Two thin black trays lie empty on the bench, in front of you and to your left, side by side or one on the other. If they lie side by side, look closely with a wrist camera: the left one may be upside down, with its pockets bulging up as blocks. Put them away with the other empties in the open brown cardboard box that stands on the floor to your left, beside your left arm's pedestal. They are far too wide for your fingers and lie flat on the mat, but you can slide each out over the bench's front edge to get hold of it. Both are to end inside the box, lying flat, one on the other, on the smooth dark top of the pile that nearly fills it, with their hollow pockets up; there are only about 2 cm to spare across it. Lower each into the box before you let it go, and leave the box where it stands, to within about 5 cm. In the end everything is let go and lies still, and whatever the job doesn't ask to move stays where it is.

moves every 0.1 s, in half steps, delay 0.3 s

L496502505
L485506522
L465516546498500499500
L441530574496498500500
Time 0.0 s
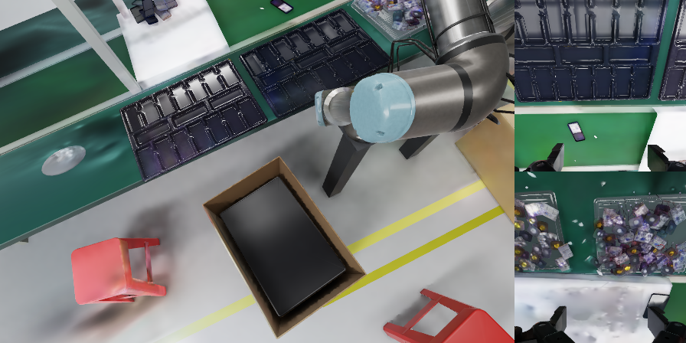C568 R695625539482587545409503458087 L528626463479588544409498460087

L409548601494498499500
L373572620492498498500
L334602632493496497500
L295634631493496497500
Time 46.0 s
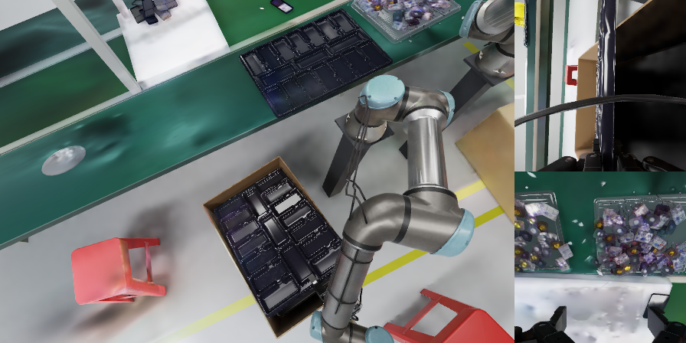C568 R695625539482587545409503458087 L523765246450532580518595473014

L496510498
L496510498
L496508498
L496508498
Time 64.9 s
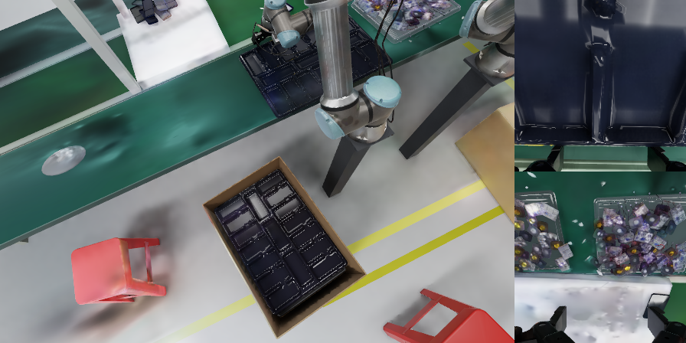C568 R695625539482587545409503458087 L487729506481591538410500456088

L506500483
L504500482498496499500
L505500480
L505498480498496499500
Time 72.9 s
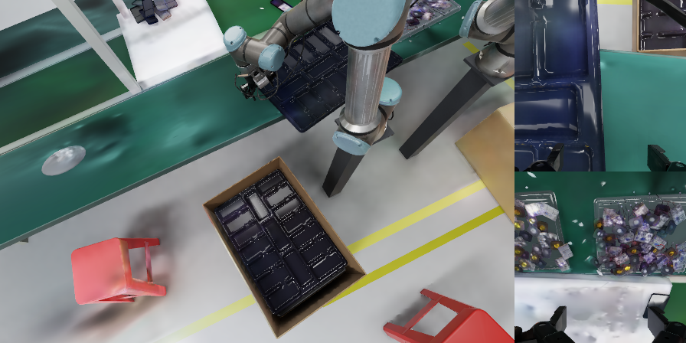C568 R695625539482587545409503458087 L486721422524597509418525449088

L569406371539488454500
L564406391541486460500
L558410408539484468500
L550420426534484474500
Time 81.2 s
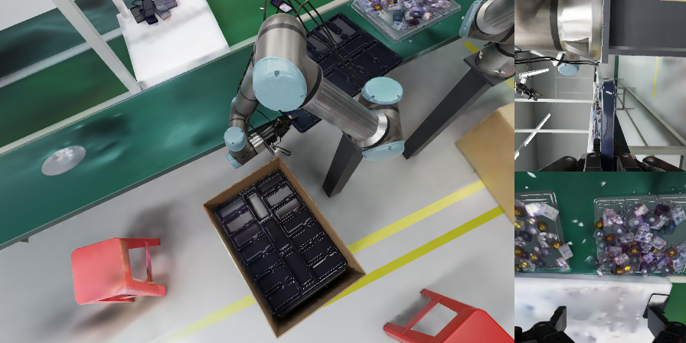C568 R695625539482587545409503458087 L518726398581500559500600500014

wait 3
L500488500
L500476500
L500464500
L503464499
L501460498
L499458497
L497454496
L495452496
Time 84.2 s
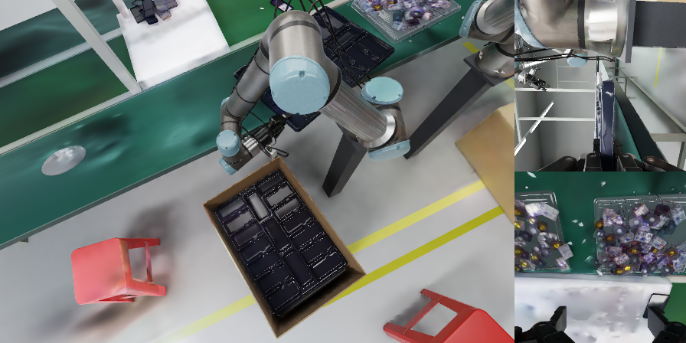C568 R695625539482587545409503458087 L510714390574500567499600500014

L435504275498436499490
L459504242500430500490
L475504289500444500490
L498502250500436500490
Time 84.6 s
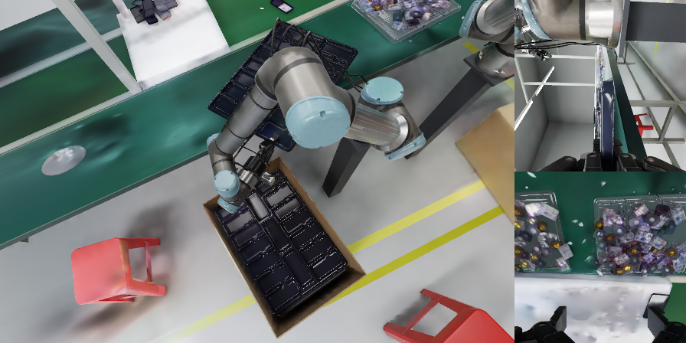C568 R695625539482587545409503458087 L496714367554501584499600499014

L530502218500430500490
L534502271500442500490
L568502241500434500490
L560502310501452498490
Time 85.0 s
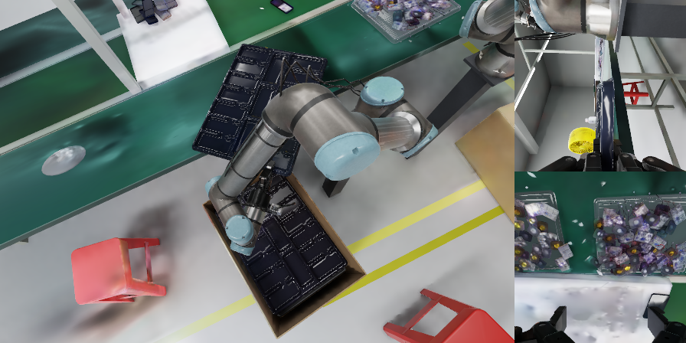C568 R695625539482587545409503458087 L492714339530501595499600499014

L594500281501444498490
L630500260501436498490
L613500306500448500490
L648500293500442500490
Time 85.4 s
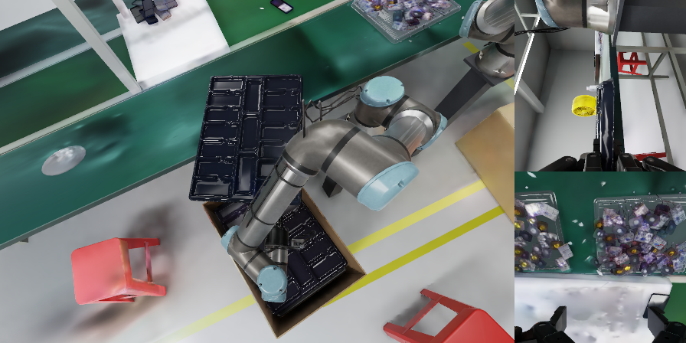C568 R695625539482587545409503458087 L498714310505501600500600499014

L674500299500440500490
L644500342500454500490
L664500347500452500490
L671500361500452500490
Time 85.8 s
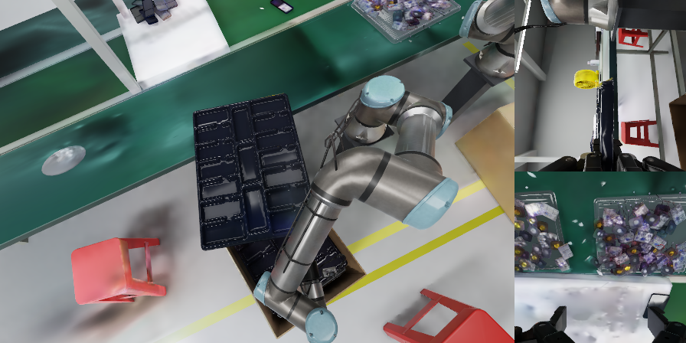C568 R695625539482587545409503458087 L512713284481502598500600498014

L676500375500454500490
L662500395500458500490
L629500423501468498490
L585502451501480498490
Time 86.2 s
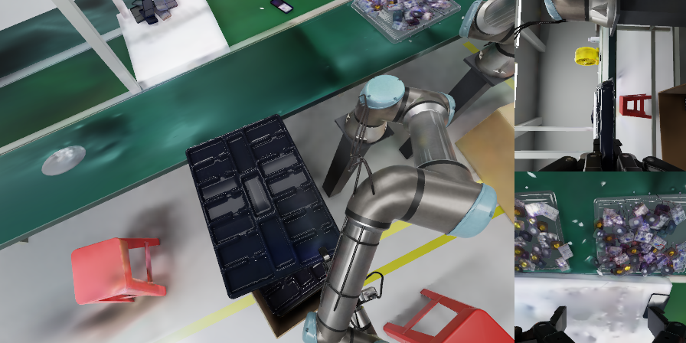C568 R695625539482587545409503458087 L532713265461502592500600498014

L550504473501488498490
L526504486500494500490
L511504494
L505504498
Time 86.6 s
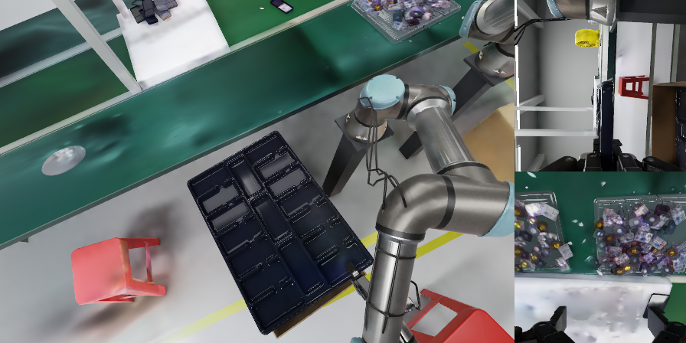C568 R695625539482587545409503458087 L548712254449502586501600498014

L503504499
L500504500
hold
hold
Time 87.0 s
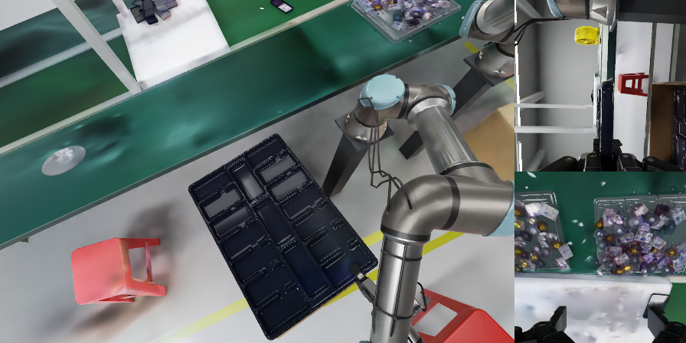C568 R695625539482587545409503458087 L550713253447502585501600498014

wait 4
L500512500498500499490
L497524501497500496490
L497536501494500495490
L499536502495500496490
L499540502494500495490
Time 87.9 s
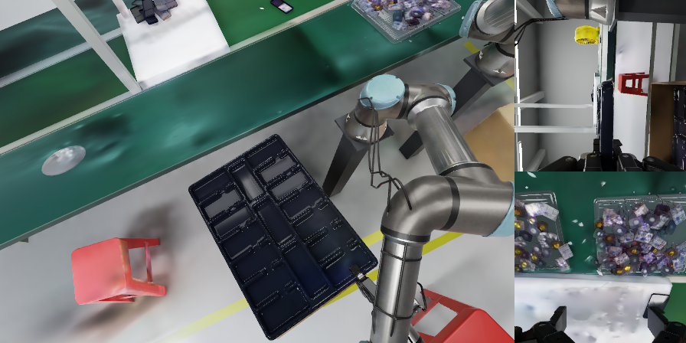C568 R695625539482587545409503458087 L550713253447502585501600498014

L499542502493500497490
L499546502493500497490
L499540502493500497490
L499540502494500495490
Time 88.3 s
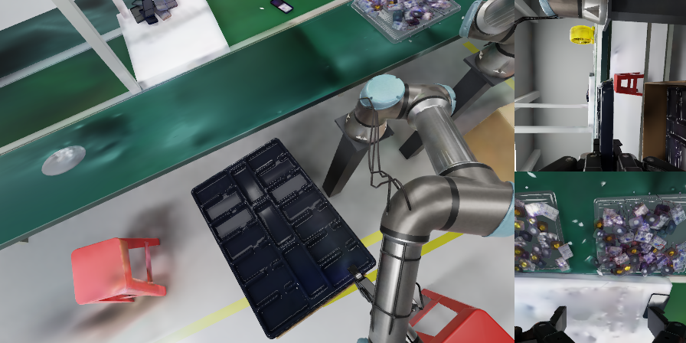C568 R695625539482587545409503458087 L550718253447505585503600496014

L499542502494500495490
L499546502494500495490
L499538502494500495490
L498542504494500495490
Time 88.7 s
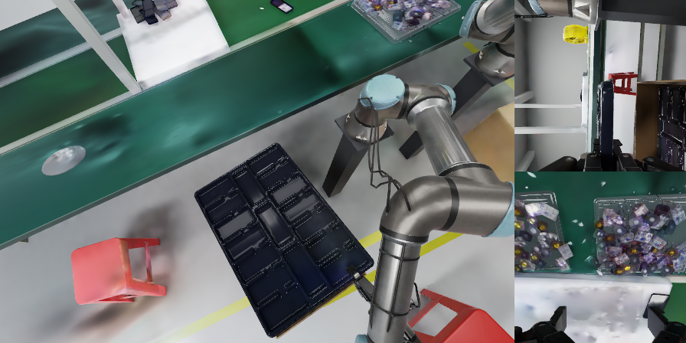C568 R695625539482587545409503458087 L550723253447509584504600492014

L497542505492500494490
L497544507492500494490
L497546507490500493490
L495544506489500495490
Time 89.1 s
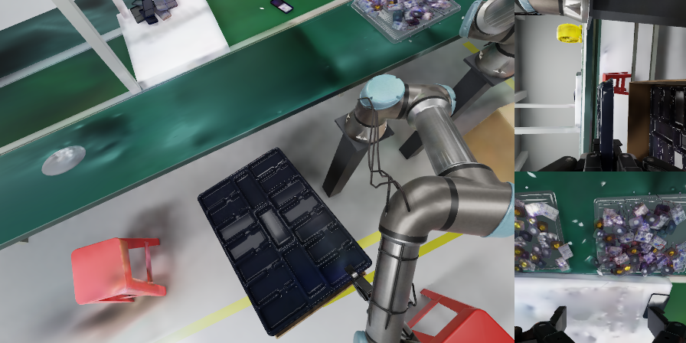C568 R695625539482587545409503458087 L550727253447512584506599490014

L495542506487500494490
L495544506487500494490
L495544506488500492490
L497544507488500492490
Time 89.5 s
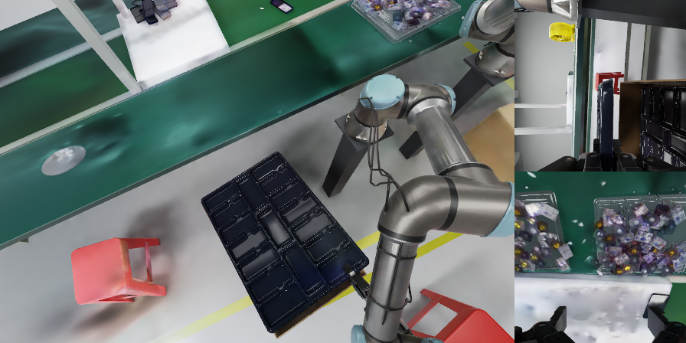C568 R695625539482587545409503458087 L549733254447516583509599486014

L497544505492502494490
L497544505493502497490
L498544504
L498544504
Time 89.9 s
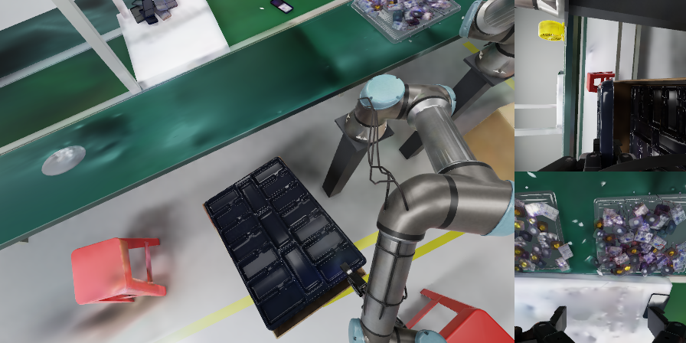C568 R695625539482587545409503458087 L549739255448522583512598482014

L498548504
L498548504
L498548504
L498546504
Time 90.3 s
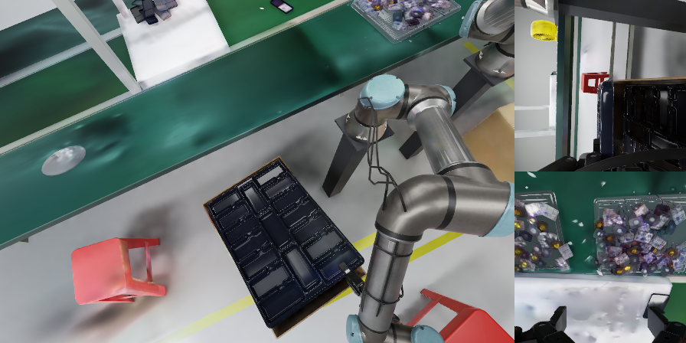C568 R695625539482587545409503458087 L548744255449524582512597479014

L499546502498500499490
L499546502
L499548502
L499546502
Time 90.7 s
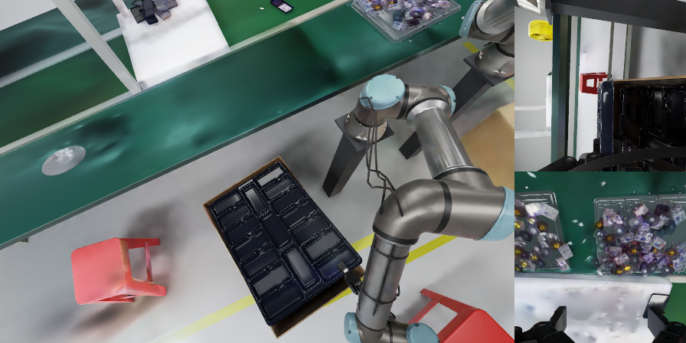C568 R695625539482587545409503458087 L548750256449524582512597479014

L496544503
L496542503499500497490
L496540505
L496536505
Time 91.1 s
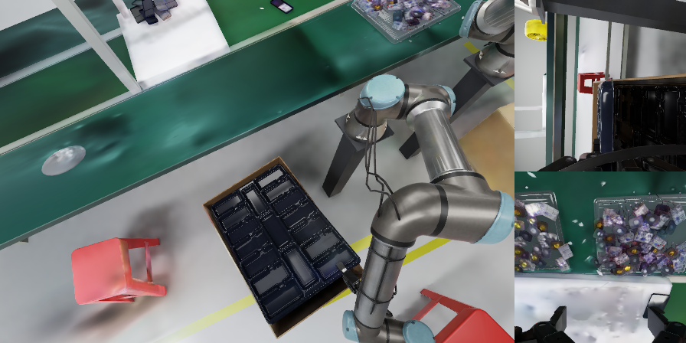C568 R695625539482587545409503458087 L548755256449525582513597478014

L497534505
L497530505
L497528505
L498526504
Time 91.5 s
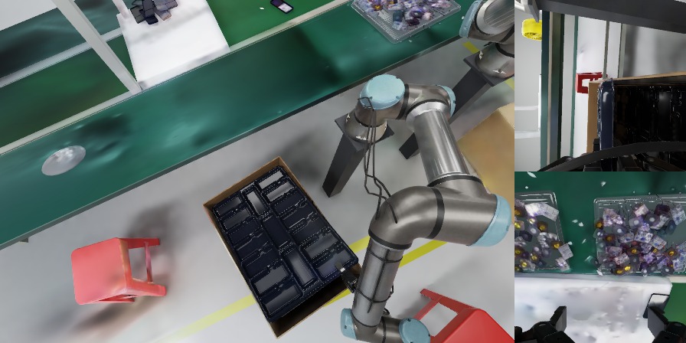C568 R695625539482587545409503458087 L548760256449526582513597478014

L498524504498500499490
L498522504
L499518502
L498516504
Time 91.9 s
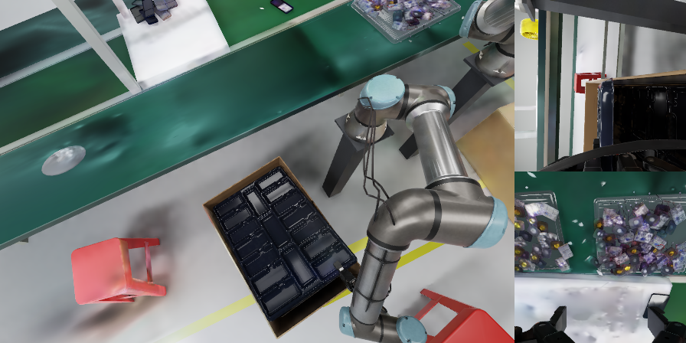C568 R695625539482587545409503458087 L547764257449526582514597478014

L498514504
L498514504
L498512504
L499512502
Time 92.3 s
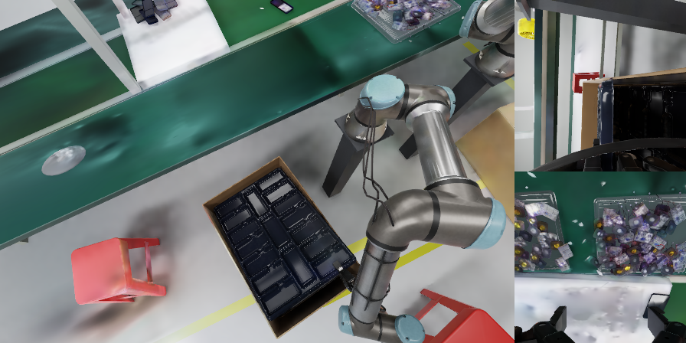C568 R695625539482587545409503458087 L547766257449527582514596477014

L499510502
L499510502
L499510502
L500510500
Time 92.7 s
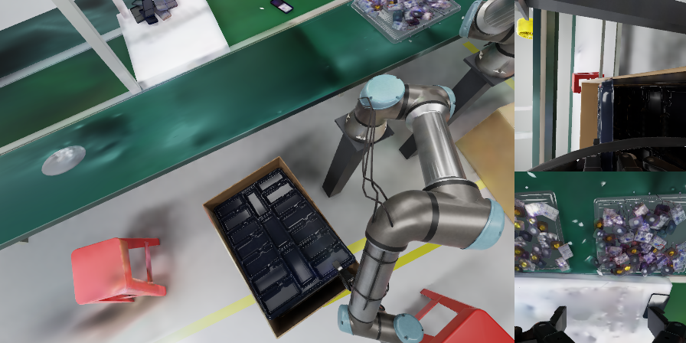C568 R695625539482587545409503458087 L547767258449527582514596477014

L500510500
L500508500
L499508502
L499508502
